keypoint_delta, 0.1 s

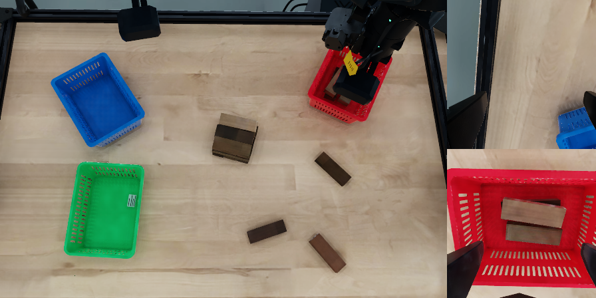R 258 622 334, 0 100 0, 45 0 89, 80. L -132 596 430, 2 100 1, 19 1 -98, 79. Camera 708, 3 96 29, 100 -3 0

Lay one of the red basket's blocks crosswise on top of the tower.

R497505501501501501504500500 L500500500501501496499501505
